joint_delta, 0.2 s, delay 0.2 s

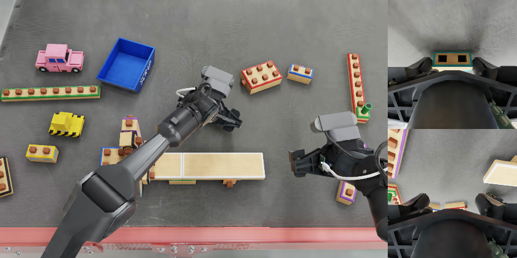R joints -13 67 -44 19 38 -30, 301 -300 132, 56 9 -82, -15 99 0, 77. L joints -39 144 -133 9 54 -16, 472 -103 20, 44 -24 -86, 48 88 0, 63. Camera -6 -4 840, 46 -5 -88, -4 -100 3

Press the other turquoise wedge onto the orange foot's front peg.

R504491506498498505479 L501491485502509509459
